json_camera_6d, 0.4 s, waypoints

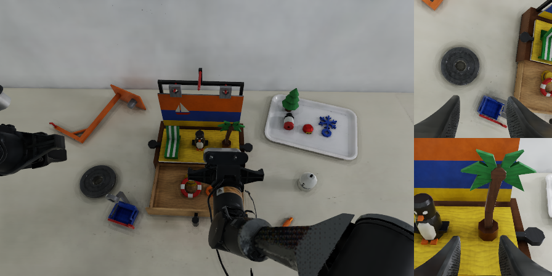R 41 41 624, 1 -55 84, 100 1 0, 34. L -285 33 458, 17 16 97, 97 -21 -14, 42. Camera 628, 0 -58 -81
{"right": {"position": [0.041, 0.041, 0.624], "rotation": [0.014, -0.837, -0.547, 1.000, 0.015, 0.003], "gripper": 0.034}, "left": {"position": [-0.285, 0.033, 0.458], "rotation": [-0.183, -0.965, 0.190, 0.968, -0.210, -0.136], "gripper": 0.042}}

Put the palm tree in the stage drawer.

{"right": {"position": [0.047, 0.033, 0.623], "rotation": [0.012, -0.824, -0.566, 0.999, 0.027, -0.018], "gripper": 0.033}, "left": {"position": [-0.285, 0.033, 0.458], "rotation": [-0.182, -0.964, 0.192, 0.968, -0.210, -0.136], "gripper": 0.043}}
